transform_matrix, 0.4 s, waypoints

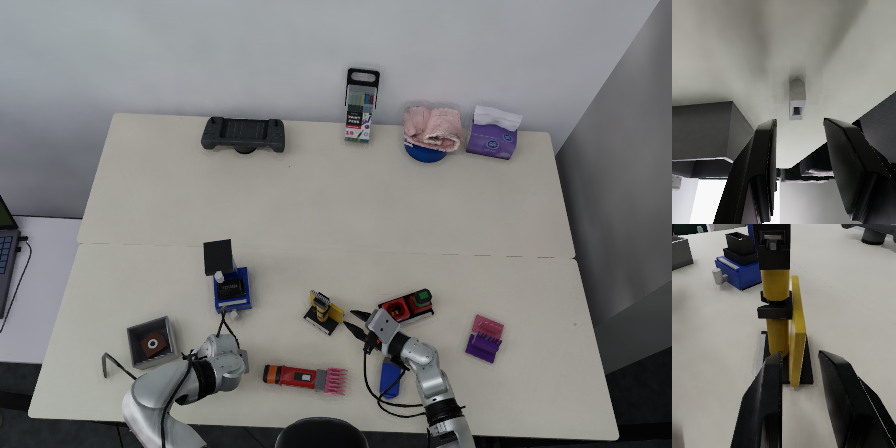R 350 -39 72, 51 82 -26, 85 -52 1, 21. L 223 282 44, -15 48 -86, -96 -26 2, 28. Camera 26 -6 1099, 47 1 -88, 4 -100 1
right matrix: 0.128 0.853 0.505 0.350 0.230 -0.521 0.822 -0.039 0.965 0.011 -0.263 0.072; gripper: 0.021
left matrix: 0.219 -0.964 -0.149 0.223 -0.835 -0.264 0.483 0.282 -0.505 0.018 -0.863 0.044; gripper: 0.028

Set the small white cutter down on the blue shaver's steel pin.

right matrix: 0.128 0.853 0.505 0.350 0.230 -0.521 0.822 -0.039 0.965 0.012 -0.263 0.072
left matrix: 0.212 -0.967 -0.144 0.219 -0.837 -0.256 0.484 0.298 -0.505 0.018 -0.863 0.015
